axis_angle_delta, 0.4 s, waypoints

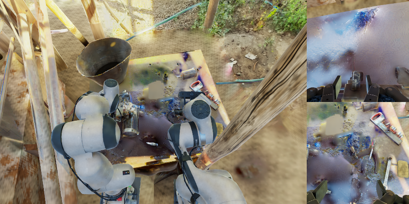R 347 -154 386, 46 0 -89, 0 -100 1, 89. L 451 315 142, -2 17 -98, 100 7 0, 49. Camera -152 -7 1273, 53 3 -84, 5 -100 -1

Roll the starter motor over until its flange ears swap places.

left position: 0.7 0.6 -2.8; rotation: -0.24 -0.28 0.93 0.7; gripper: 4.9
